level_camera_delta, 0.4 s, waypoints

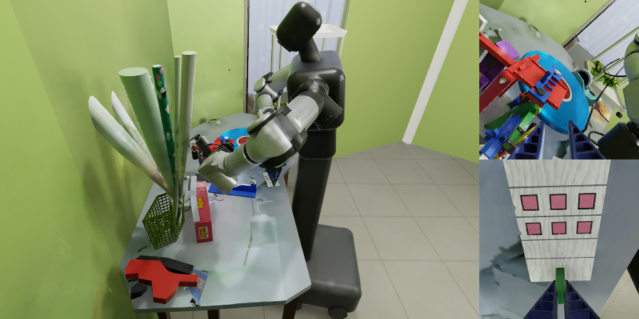R 165 867 1068, 4 96 -26, 98 1 18, 8. L -70 632 1003, -2 21 98, 69 -70 16, 23. Camera 886, 0 57 82, 100 0 0

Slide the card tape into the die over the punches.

R500478502501500499492 L500499500499501501501
